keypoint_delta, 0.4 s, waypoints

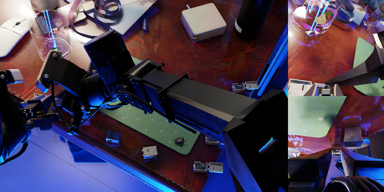R -147 689 404, -75 65 16, -20 1 -98, 15. L -170 670 396, 39 38 84, 86 -49 -18, 17. Camera 704, 2 85 52, 100 -3 0

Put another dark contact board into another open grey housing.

R500501500497499491501499509 L503507504496503502504498500
